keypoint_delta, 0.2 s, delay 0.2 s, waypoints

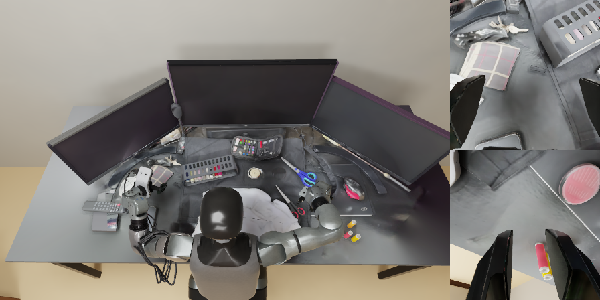R 375 1032 377, 21 97 -13, 72 -6 69, 25. L -291 959 485, 29 63 72, 94 -4 -34, 82. Camera 1130, -1 83 55, 100 1 0

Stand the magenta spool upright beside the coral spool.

R455491514482507534477506526 L500500500504500499495500502
